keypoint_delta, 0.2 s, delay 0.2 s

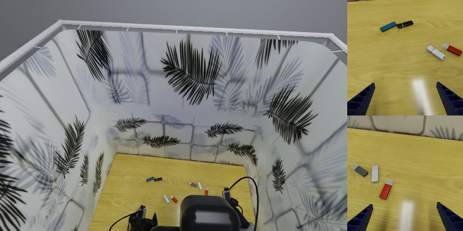R 300 1142 384, -11 60 79, 99 2 13, 91. L -136 1147 297, 16 57 81, 98 0 -19, 90. Camera 1251, 1 73 68, 100 -2 0

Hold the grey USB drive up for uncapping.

R487485541545540461419537460 L498514512474477511585475505
